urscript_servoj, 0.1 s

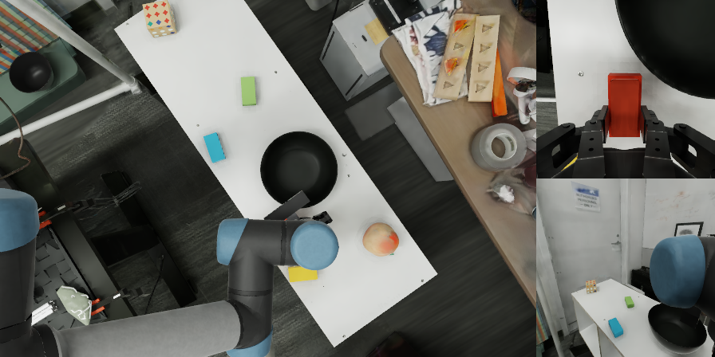R joints -212 -48 93 -135 -90 -128, 630 -237 51, -1 1 -100, 100 10 -1, 29. Camera 607 -137 1026, 2 4 -100, 86 -50 0
servoj([-3.7025, -0.8319, 1.6225, -2.3479, -1.5676, -2.2307])
rq_move(167)

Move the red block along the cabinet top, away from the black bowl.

servoj([-3.7024, -0.8779, 1.6107, -2.2982, -1.5676, -2.2306])
rq_move(255)
